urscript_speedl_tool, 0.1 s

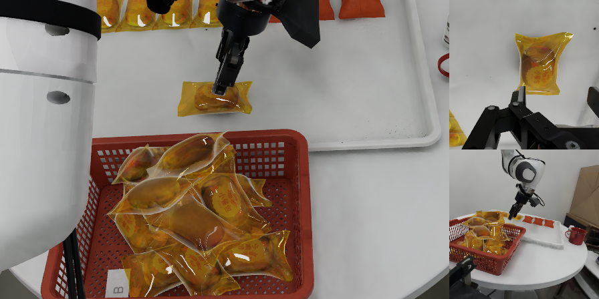R -96 764 791, -36 93 3, -8 0 -100, 73. Camera 855, -9 76 64, 99 12 0

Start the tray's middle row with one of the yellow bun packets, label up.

speedl(in_tool([0.008, -0.062, 0.070, -0.01, 0.39, 0.00]), a=5)
rq_move(45)
